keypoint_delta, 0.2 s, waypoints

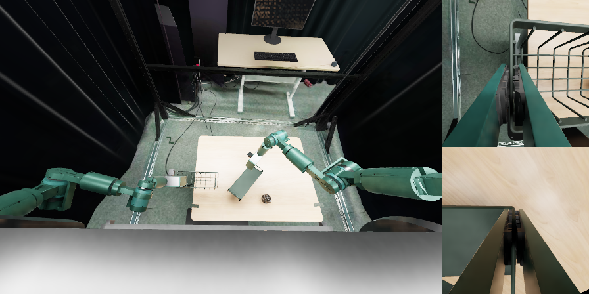R 219 881 369, -5 100 5, 66 -1 75, 4. L -220 803 238, 9 94 33, 100 -9 -2, 6. Base. Camera 987, 2 88 48, 100 -2 0

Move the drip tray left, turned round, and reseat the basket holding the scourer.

R494507499503499509501499498 L500500500494501500506500500 B500500500
